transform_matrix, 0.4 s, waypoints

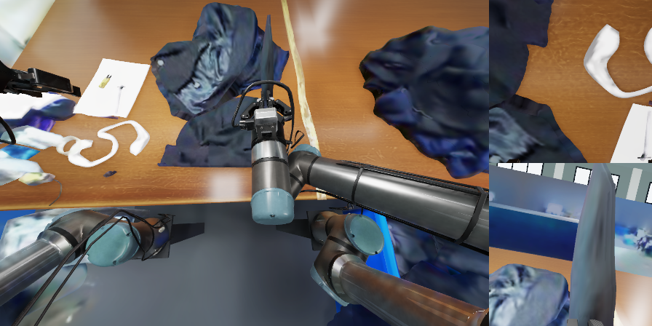R 365 -71 403, 99 -7 -16, -4 -98 19, 9. L 364 442 422, 48 -1 -88, 0 100 -2, 88. Camera 51 7 744, 34 -4 -94, -4 -100 3
right matrix: 0.165 -0.036 0.986 0.365 0.180 -0.981 -0.066 -0.071 0.970 0.189 -0.155 0.403; gripper: 0.009
left matrix: -0.879 0.000 0.476 0.364 -0.007 1.000 -0.013 0.442 -0.476 -0.015 -0.879 0.422; gripper: 0.088

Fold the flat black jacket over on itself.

right matrix: 0.152 0.006 0.988 0.366 0.268 -0.963 -0.036 -0.041 0.951 0.271 -0.148 0.393; gripper: 0.000
